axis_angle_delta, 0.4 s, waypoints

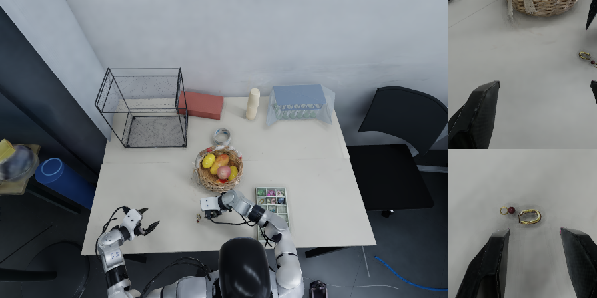R 277 111 47, -12 69 -71, 99 15 -2, 35. L 249 304 144, 61 -61 -50, -70 -71 1, 63. Camera 23 56 1056, 48 -3 -88, -4 -100 1

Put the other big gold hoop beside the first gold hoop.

right position: -0.3 1.9 -2.5; rotation: 0.77 0.18 0.61 0.7; gripper: 2.8
left position: 0.0 0.0 0.0; rotation: -0.91 -0.41 0.01 0.1; gripper: 6.4
